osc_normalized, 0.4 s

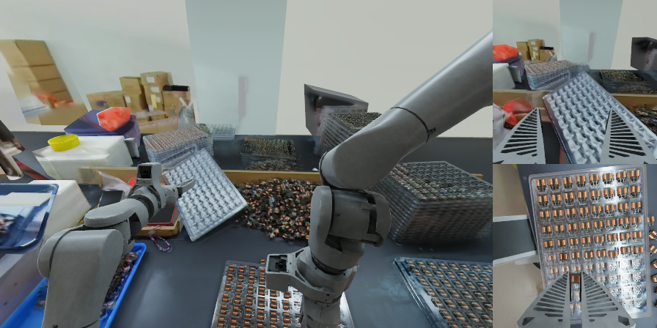R 80 -105 75, 0 0 -100, 98 -22 0, 17. L 447 268 203, 94 0 -34, 0 -100 0, 119. Base. Camera -119 25 600, 87 0 -50, 0 -100 1

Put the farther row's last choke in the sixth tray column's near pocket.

[-0.215, 0.171, -0.024, 0.002, -0.002, 0.114, 0.76, 0.000, 0.000, 0.000, 0.000, 0.000, 0.000, -0.98, 0.000, 0.000, 0.000]
